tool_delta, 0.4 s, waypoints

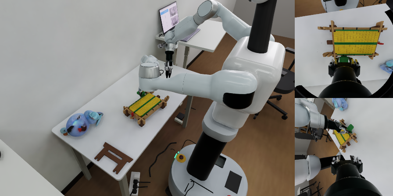R 154 788 1106, -5 75 -66, -20 64 74, 57. L -35 875 1018, -18 97 16, -67 -1 -74, 49. Camera 962, 0 67 74, 100 0 0

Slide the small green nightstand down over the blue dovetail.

R500500500500500500501 L501500501500500500512
